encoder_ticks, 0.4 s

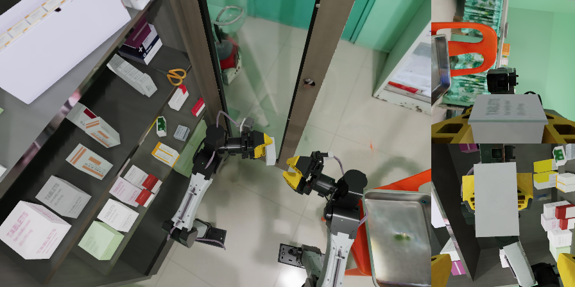R joints -1 66 86 -30 -74 89, 243 -73 475, 28 96 -4, -16 0 -99, 84. L joints -13 82 93 -16 65 -94, 311 1 472, 22 -98 -4, 14 -1 99, 40. Camera -14 -2 1273, 34 20 -92, 23 -97 -13
2037,2798,3026,1705,1204,3064,84,1898,2975,3109,1865,2784,980,40

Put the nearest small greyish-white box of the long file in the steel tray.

2045,2792,3022,1708,1225,3076,83,1886,2969,3086,1870,2796,965,0
